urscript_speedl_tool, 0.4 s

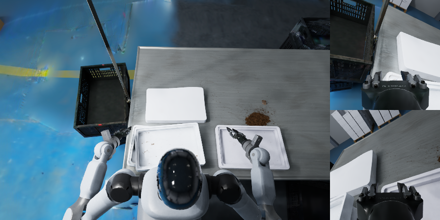R 455 1241 489, -26 56 78, 89 46 -4, 51. L -255 1241 495, 27 64 72, 91 -42 3, 51. Camera 1377, 0 89 45, 100 0 0

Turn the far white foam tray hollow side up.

speedl(in_tool([0.046, -0.052, 0.128, 0.00, -0.09, 0.64]), a=5) # right
rq_move(232) # right
speedl(in_tool([0.058, 0.041, 0.112, -0.05, -0.20, -0.59]), a=5) # left
rq_move(230) # left
